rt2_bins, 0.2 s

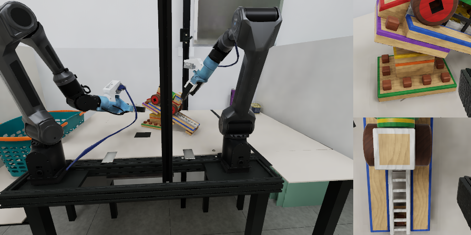R 276 -176 176, 31 49 -82, 86 -51 2, 94. L 272 67 123, 73 -62 -28, -65 -76 0, 94. Camera -494 -54 318, 95 -8 -31, -9 -100 0

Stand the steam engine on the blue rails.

0 123 121 133 122 132 105 0 124 148 139 144 138 139 0
